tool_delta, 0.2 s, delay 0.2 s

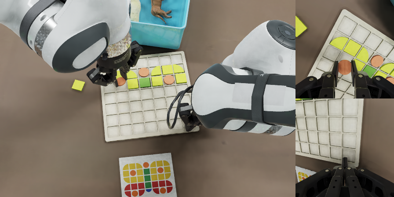R 95 841 363, -36 93 -4, 92 37 13, 0. L -66 820 474, 4 100 5, 79 -7 61, 24. Camera 860, 0 89 46, 100 0 0

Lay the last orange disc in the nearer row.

R489506507500499500500 L496501507499498500476
